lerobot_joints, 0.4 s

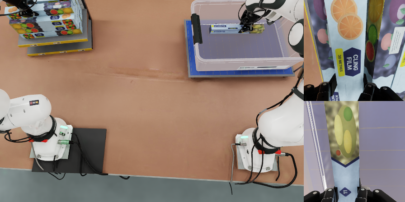R joints -3 34 3 -104 16 138 74, 660 -487 76, 3 21 -98, -100 -7 -4, 33. L joints 17 -3 -2 -128 -27 134 -64, 563 623 275, 29 -26 -92, 95 17 26, 50. Camera -196 -1 1142, 33 1 -94, 5 -100 0
{"right_j1.pos": -3.2, "right_j2.pos": 33.5, "right_j3.pos": 3.4, "right_j4.pos": -103.6, "right_j5.pos": 16.4, "right_j6.pos": 138.3, "right_j7.pos": 73.8, "right_grip.pos": 37, "left_j1.pos": 17.3, "left_j2.pos": -3.3, "left_j3.pos": -2.4, "left_j4.pos": -128.1, "left_j5.pos": -27.2, "left_j6.pos": 134.2, "left_j7.pos": -63.9, "left_grip.pos": 55}

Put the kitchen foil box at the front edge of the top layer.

{"right_j1.pos": -3.0, "right_j2.pos": 25.5, "right_j3.pos": 2.5, "right_j4.pos": -102.9, "right_j5.pos": 15.0, "right_j6.pos": 129.5, "right_j7.pos": 76.4, "right_grip.pos": 0, "left_j1.pos": 17.5, "left_j2.pos": -6.2, "left_j3.pos": -2.3, "left_j4.pos": -127.8, "left_j5.pos": -25.9, "left_j6.pos": 130.8, "left_j7.pos": -65.6, "left_grip.pos": 55}
